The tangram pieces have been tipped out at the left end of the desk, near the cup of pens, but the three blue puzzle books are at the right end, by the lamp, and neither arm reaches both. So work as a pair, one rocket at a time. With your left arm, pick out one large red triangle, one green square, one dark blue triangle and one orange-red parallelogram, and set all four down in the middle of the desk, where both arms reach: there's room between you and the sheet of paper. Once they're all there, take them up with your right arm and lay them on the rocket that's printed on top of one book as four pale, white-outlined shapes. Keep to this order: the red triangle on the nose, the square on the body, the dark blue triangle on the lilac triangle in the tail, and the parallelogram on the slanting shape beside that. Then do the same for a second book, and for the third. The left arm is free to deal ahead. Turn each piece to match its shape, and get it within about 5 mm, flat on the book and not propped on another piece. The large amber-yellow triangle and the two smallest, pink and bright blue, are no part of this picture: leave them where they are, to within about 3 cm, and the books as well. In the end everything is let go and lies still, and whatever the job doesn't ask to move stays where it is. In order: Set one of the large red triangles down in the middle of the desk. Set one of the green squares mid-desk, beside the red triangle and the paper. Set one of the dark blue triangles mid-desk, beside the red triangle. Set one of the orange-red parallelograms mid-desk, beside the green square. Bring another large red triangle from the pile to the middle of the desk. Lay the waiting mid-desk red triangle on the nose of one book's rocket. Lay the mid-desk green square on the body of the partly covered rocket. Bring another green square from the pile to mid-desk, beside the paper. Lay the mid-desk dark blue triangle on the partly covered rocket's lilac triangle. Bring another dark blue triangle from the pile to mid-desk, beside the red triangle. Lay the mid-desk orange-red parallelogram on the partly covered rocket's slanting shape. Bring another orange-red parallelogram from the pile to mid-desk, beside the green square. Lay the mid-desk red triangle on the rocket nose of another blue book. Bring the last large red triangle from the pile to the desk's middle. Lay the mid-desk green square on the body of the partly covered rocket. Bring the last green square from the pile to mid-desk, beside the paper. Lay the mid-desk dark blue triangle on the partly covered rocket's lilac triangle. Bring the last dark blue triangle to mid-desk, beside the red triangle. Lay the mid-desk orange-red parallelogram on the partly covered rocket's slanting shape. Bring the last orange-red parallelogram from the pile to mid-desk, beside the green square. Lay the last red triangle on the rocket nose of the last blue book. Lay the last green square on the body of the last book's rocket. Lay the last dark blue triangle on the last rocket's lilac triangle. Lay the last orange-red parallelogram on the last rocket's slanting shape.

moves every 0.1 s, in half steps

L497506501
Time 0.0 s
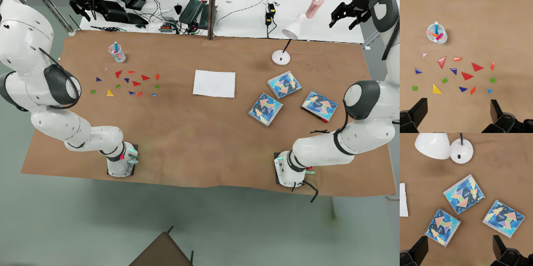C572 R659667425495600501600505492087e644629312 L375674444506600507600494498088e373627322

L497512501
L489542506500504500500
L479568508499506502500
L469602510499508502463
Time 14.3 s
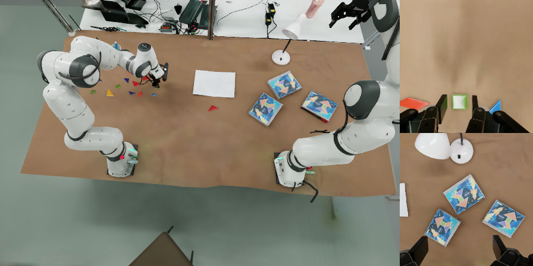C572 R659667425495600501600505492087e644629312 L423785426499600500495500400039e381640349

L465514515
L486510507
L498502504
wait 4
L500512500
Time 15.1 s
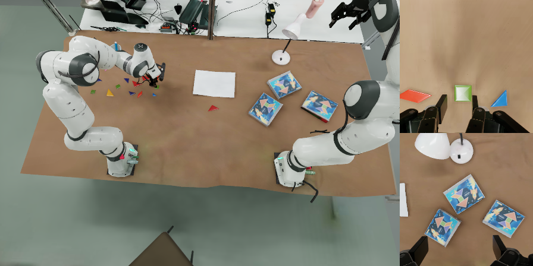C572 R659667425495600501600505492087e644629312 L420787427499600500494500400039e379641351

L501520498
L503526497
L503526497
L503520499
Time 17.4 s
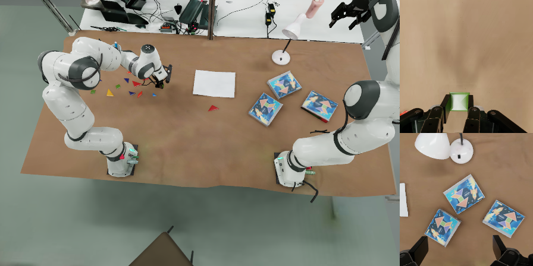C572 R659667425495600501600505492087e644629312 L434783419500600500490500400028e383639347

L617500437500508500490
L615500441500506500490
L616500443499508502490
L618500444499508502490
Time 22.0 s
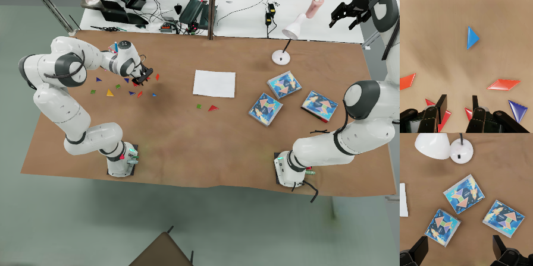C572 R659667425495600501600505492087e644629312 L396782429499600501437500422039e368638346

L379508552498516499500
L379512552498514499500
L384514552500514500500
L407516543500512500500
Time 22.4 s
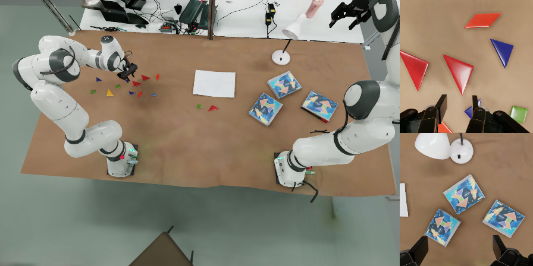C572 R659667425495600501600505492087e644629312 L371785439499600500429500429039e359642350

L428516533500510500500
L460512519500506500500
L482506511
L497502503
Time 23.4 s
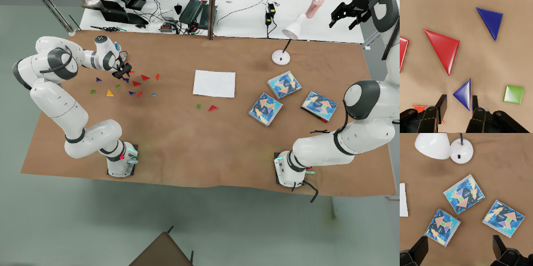C572 R659667425495600501600505492087e644629312 L363789442500600500426500432039e354646353

L500526496500502500500
L502520496
L502516501
L499510502
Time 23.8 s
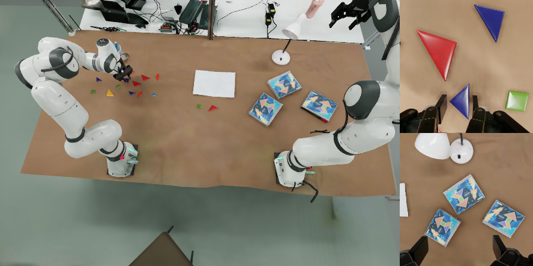C572 R659667425495600501600505492087e644629312 L363793441500600500426500433039e354648355

L499506502
hold
hold
L499502502502500501461
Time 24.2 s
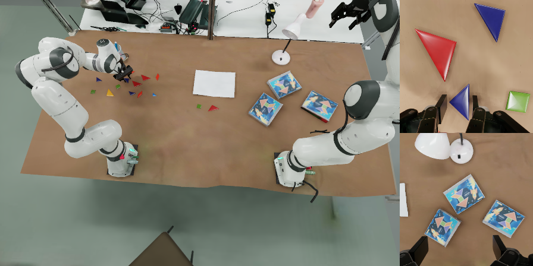C572 R659667425495600501600505492087e644629312 L363794441500600500426500433037e353648356

L499502502502500501461
L500502500500500500464
L502498496501500498472
L502498496501500498472
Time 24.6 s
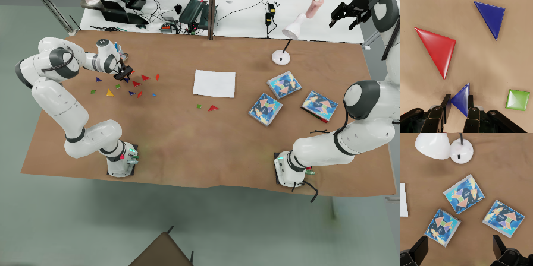C572 R659667425495600501600505492087e644629312 L363793442499600500426500433027e354648356

L502496496500500500472
L502498496
hold
hold
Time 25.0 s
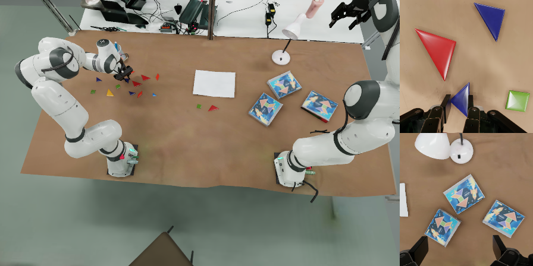C572 R659667425495600501600505492087e644629312 L363793441499600500426500433027e354648355

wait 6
L500488500
L500478500
L505460498
L511454494
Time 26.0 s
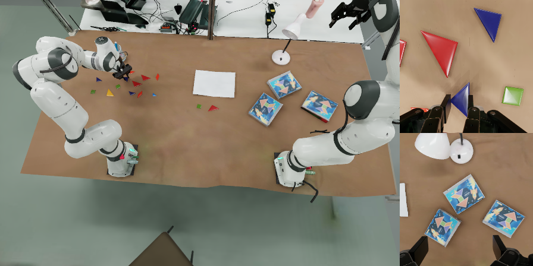C572 R659667425495600501600505492087e644629312 L364788441499600500426499433027e355645352

L536456479
L559464468499498497490
L592484452501496498490
L608496446500496500490
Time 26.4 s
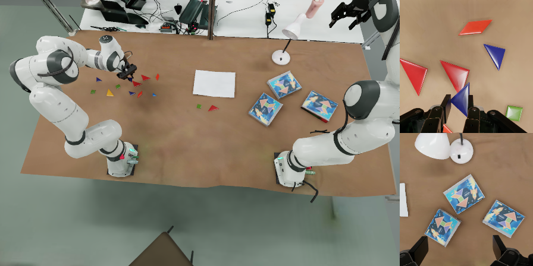C572 R659667425495600501600505492087e644629312 L378782434500600500427500432027e361639346

L622504440500494500490
L622500440
L620496441503496499490
L622498440503494499490
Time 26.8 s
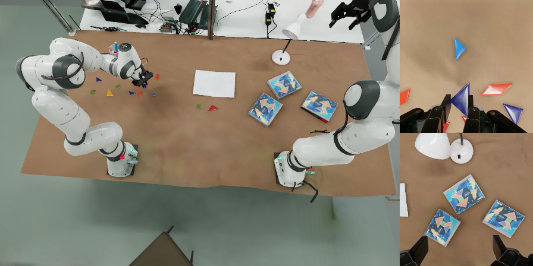C572 R659667425495600501600505492087e644629312 L404782421500600500429500429027e371635342

L622500440500494500490
L622500442500494500490
L621500443
L619500442502496501490
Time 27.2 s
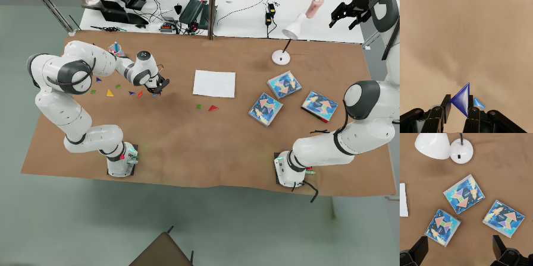C572 R659667425495600501600505492087e644629312 L430782408500600500432500427027e379635340

L620500441500494500490
L622502442
L623502444500496500490
L624502445502494501490
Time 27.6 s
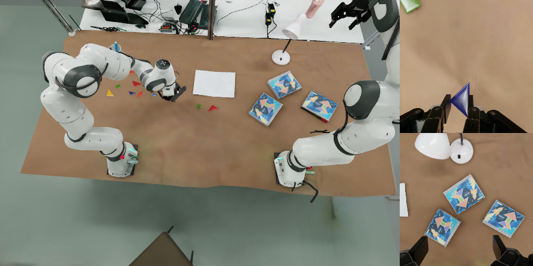C572 R659667425495600501600505492087e644629312 L456782394500600500434500425027e388636341

L624502445502494501490
L622502446499494502490
L622504446
L624502447500496500490
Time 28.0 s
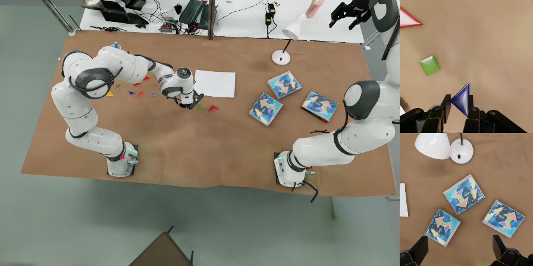C572 R659667425495600501600505492087e644629312 L482782381500600500437500422027e399641344

L626506446502494501490
L624512447
L623520449500496500490
L619524451500494500490
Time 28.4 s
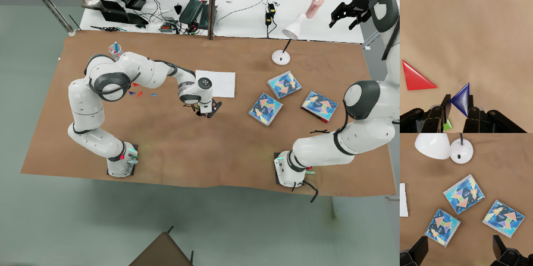C572 R659667425495600501600505492087e644629312 L508784368500600500440500420027e412649347

L595522462
L578520470
L543518489502498501490
L521520498
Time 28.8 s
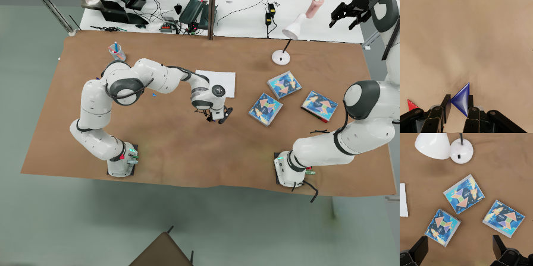C572 R659667425495600501600505492087e644629312 L521788362499600500441499419027e422657347

L505518504
L505516503
L505516504
L505514503
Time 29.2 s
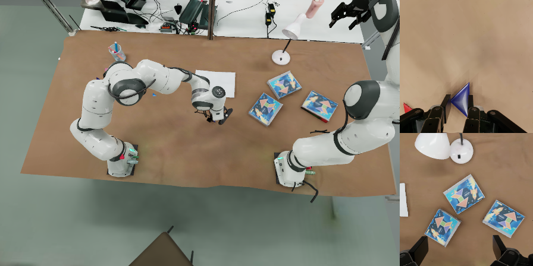C572 R659667425495600501600505492087e644629312 L521791362499600500441499419027e423659348

L503510503
L503504503
L503504503501500498514
L504504502501500498511
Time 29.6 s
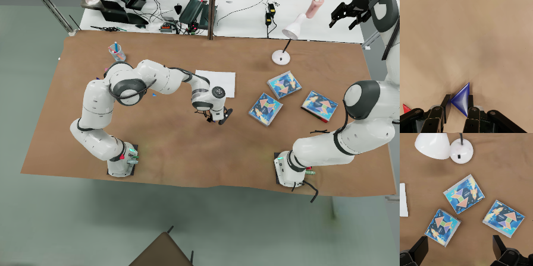C572 R659667425495600501600505492087e644629312 L521792362499600500441500419031e424659348

L502504501500500500511
hold
hold
hold
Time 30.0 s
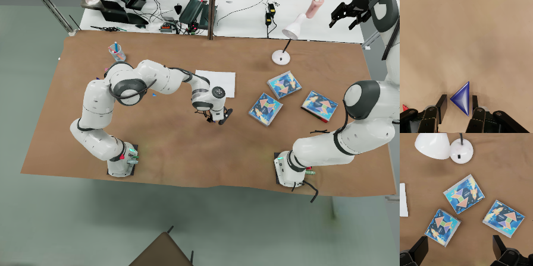C572 R659667425495600501600505492087e644629312 L522792362499600500441500419039e424660348

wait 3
L500490500
L500478500
L495462502
L487452505
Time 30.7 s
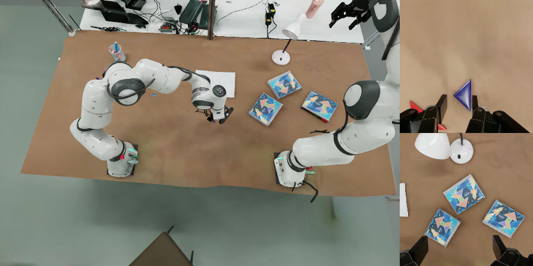C572 R659667425495600501600505492087e644629312 L522787363499600501441500419039e422657347

L460460519498496499492
L439470531498494499492
L406488551498492499495
L390496562498490499500
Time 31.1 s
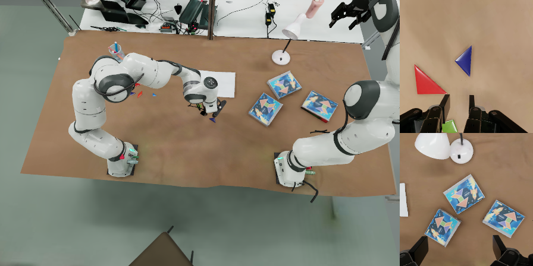C572 R659667425495600501600505492087e644629312 L508782372498600501446500416031e412650347

L378500569499490497500
L380498570499490497500
L379496567499488497500
L380498568498488499500
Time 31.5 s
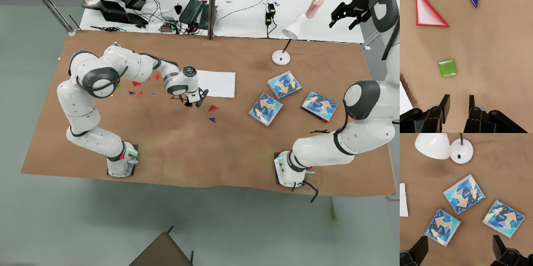C572 R659667425495600501600505492087e644629312 L482782388499600500454500411031e399643346

L380498570498490499500
L380500570500490500500
L380498570501490498500
L380498568501490498500
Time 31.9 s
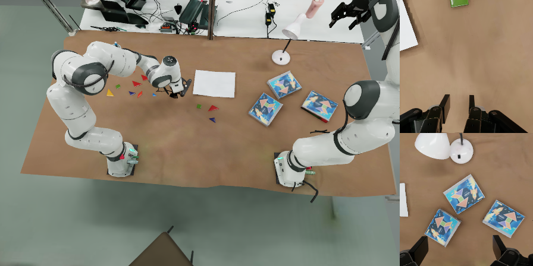C572 R659667425495600501600505492087e644629312 L457782404499600500461500408031e389639346

L380498570499488497500
L381500571498488499500
L382500569498490499500
L384498570500490500500
